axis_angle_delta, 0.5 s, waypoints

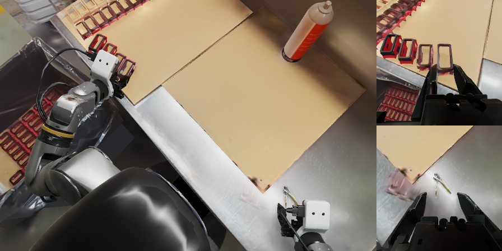R 259 -192 21, 43 42 -80, 67 -74 -2, 62. L 178 369 35, 70 26 -66, 36 -93 0, 27. Camera 90 7 693, 18 19 -96, 73 -68 0

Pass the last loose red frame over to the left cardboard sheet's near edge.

right position: 0.8 0.6 -1.2; rotation: 0.01 -0.73 0.68 1.6; gripper: 5.8
left position: 0.6 0.0 -1.4; rotation: 0.08 -0.83 -0.55 0.7; gripper: 1.7
